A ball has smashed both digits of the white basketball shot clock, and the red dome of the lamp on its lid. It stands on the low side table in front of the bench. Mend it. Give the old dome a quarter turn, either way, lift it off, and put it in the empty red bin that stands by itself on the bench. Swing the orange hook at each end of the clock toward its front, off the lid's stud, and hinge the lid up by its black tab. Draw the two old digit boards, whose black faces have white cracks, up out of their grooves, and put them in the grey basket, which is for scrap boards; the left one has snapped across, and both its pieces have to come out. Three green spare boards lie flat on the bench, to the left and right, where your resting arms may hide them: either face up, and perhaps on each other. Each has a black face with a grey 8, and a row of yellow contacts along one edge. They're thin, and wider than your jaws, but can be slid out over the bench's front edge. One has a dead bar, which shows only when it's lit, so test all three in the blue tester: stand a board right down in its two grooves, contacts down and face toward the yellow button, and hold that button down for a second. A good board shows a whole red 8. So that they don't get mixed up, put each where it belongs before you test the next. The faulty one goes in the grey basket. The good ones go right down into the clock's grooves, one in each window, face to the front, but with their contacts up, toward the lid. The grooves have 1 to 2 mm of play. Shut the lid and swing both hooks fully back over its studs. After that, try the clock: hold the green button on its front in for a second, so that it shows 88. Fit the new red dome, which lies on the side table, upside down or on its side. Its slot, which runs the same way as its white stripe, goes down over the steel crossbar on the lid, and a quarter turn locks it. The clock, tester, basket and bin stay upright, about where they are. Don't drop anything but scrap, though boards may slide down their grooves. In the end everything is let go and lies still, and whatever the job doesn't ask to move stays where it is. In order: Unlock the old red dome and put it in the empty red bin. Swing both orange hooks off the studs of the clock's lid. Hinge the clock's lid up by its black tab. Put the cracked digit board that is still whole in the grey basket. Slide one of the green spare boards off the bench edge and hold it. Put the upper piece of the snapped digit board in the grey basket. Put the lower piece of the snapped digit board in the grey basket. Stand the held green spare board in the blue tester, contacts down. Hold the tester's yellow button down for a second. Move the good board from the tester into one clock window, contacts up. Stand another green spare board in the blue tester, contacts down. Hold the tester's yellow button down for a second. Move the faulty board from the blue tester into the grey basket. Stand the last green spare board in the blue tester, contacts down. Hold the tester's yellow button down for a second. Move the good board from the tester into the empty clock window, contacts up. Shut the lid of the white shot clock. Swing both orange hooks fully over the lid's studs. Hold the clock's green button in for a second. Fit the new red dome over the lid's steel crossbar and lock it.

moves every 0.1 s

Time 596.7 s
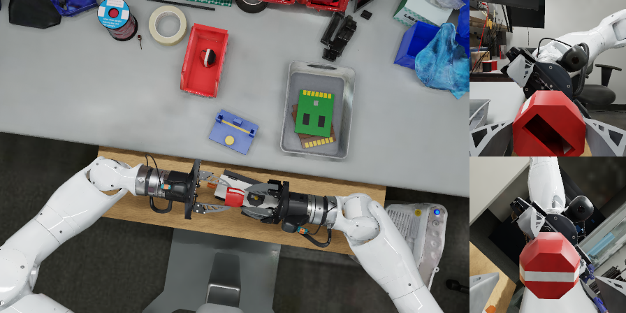C587 R501716235401501516511430570065e604689156 L497716235599500485485500401046e382674195

R476498503
R476498503e495512507
R485498501e497510502
R495497499
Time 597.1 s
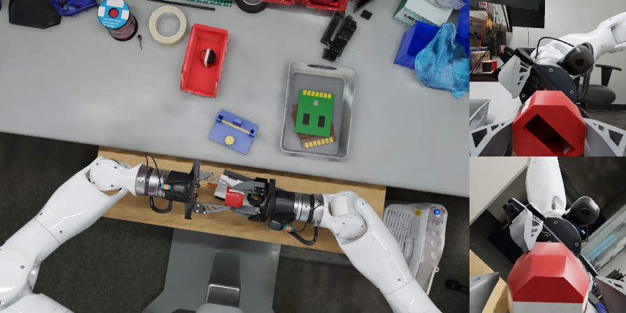C587 R494716236401500516511430570065e603692159 L497716235599500485485500401046e382674195

R500499500500501500460
R500499500500501500460
R499499500501500500460
R499499499501500500460
